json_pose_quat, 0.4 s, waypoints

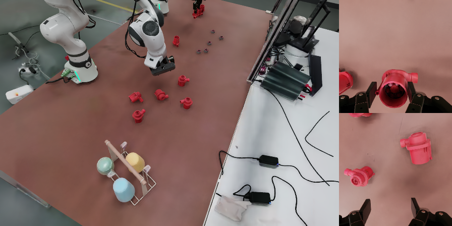R 488 -369 144, 3 36 -93, -72 -64 -27, 72. L 354 528 121, 2 14 -99, -7 -99 -14, 52. Camera 853 -1126 859, -22 56 -80, 89 44 6
{"right": {"position": [0.488, -0.369, 0.144], "rotation": [0.173, -0.903, 0.388, 0.058], "gripper": 0.072}, "left": {"position": [0.354, 0.528, 0.121], "rotation": [0.069, -0.997, 0.034, -0.008], "gripper": 0.052}}

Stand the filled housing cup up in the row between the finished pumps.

{"right": {"position": [0.481, -0.433, 0.147], "rotation": [0.119, -0.929, 0.348, -0.030]}, "left": {"position": [0.343, 0.586, 0.110], "rotation": [0.032, -0.998, 0.053, -0.009], "gripper": 0.012}}
